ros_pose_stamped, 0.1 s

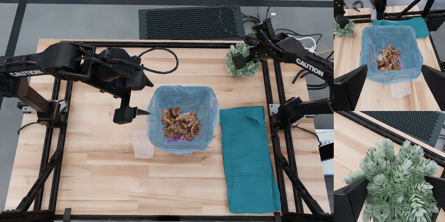R 256 -308 113, 43 24 -87, 49 -87 1, 79. L -37 64 361, -6 -67 -74, -100 8 0, 79. Camera -298 11 1019, 32 0 -95, 1 -100 1
right_pose: {position: {x: 0.2560, y: -0.3080, z: 0.1131}, orientation: {x: -0.936, y: -0.245, z: -0.247, w: 0.062}}
right_gripper: {position: 0.0793}
left_pose: {position: {x: -0.0366, y: 0.0637, z: 0.3606}, orientation: {x: 0.631, y: -0.686, z: 0.245, w: 0.267}}
left_gripper: {position: 0.0792}

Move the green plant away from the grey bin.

right_pose: {position: {x: 0.2496, y: -0.3122, z: 0.1270}, orientation: {x: -0.935, y: -0.244, z: -0.250, w: 0.060}}
right_gripper: {position: 0.0798}
left_pose: {position: {x: -0.0369, y: 0.0639, z: 0.3606}, orientation: {x: 0.630, y: -0.686, z: 0.244, w: 0.268}}
left_gripper: {position: 0.0798}
